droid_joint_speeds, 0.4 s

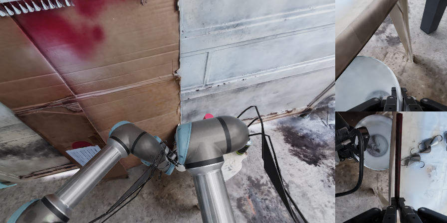R joints 108 -18 95 -158 -102 166, 499 -65 533, -8 -25 -96, 55 -82 16, 7. L joints 64 11 71 -173 -125 -83, 506 38 366, -24 -51 -83, -85 52 -8, 10. Camera 121 -12 1663, 56 11 -82, 11 -99 -6

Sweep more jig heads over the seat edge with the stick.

[0.05, -0.03, 0.04, -0.06, -0.13, 0.05, 1.00, 0.00, 0.00, 0.00, 0.00, 0.00, 0.00, 1.00]
